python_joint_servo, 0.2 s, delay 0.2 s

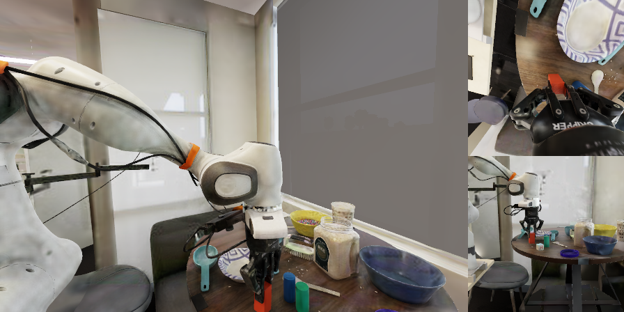R joints -13 -13 -1 -136 -2 124 55, 450 -117 54, 0 0 -100, 93 38 0, 29. Camera 216 -460 400, 43 90 -7, 90 -44 -2
arm.servo_j([-0.235, -0.221, -0.016, -2.375, -0.026, 2.156, 0.962])
arm.gripper.move(0.029)

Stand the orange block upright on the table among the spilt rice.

arm.servo_j([-0.236, -0.212, -0.019, -2.397, -0.027, 2.189, 0.952])
arm.gripper.move(0.000)
